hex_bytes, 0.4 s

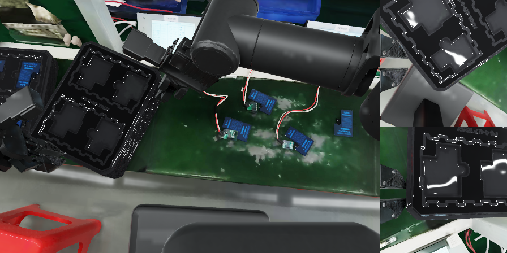R -65 740 274, -32 94 11, 41 3 91, 16. L -289 679 91, 35 93 -7, 46 -24 -86, 16. Camera 844, 0 97 23, 100 0 0

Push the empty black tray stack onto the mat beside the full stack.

7F680080E81B816826D9D73157771280A735B59D92
